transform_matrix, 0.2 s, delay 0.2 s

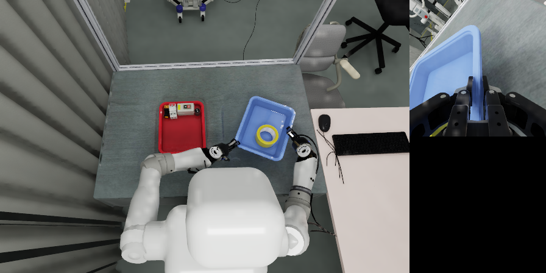R 496 -434 111, 84 8 -53, -32 -72 -62, 15. L 422 -151 112, 46 -68 -57, 28 -50 82, 14. Camera 25 33 1234, 37 -2 -93, -3 -100 1
right matrix: 0.433 -0.321 0.842 0.496 -0.690 -0.720 0.079 -0.434 0.581 -0.615 -0.533 0.111; gripper: 0.015
left matrix: 0.845 0.276 0.459 0.422 0.534 -0.496 -0.684 -0.151 0.038 0.823 -0.567 0.112; gripper: 0.014

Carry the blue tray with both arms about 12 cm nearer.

right matrix: 0.429 -0.314 0.847 0.497 -0.688 -0.721 0.081 -0.433 0.585 -0.618 -0.526 0.115; gripper: 0.000
left matrix: 0.844 0.273 0.462 0.423 0.535 -0.489 -0.689 -0.152 0.037 0.829 -0.559 0.117; gripper: 0.000
